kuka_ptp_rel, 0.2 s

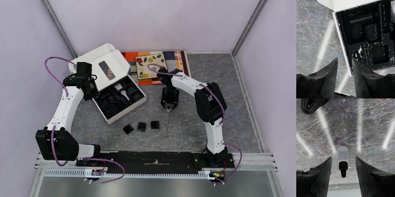R joints 32 120 91 -62 0 41, 294 -89 34, -2 -1 -100, -14 -99 1, 44. L joints -1 77 70 -56 -12 -21, 295 320 163, 45 19 -87, 39 -92 -1, 25. Camera -165 -4 944, 49 4 -87, 1 -100 -3

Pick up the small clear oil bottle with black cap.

R: PTP_REL {A1 -0.06, A2 -0.03, A3 -0.19, A4 0.09, A5 -0.04, A6 0.43}
R: GRIP(42.2)
L: GRIP(27.2)
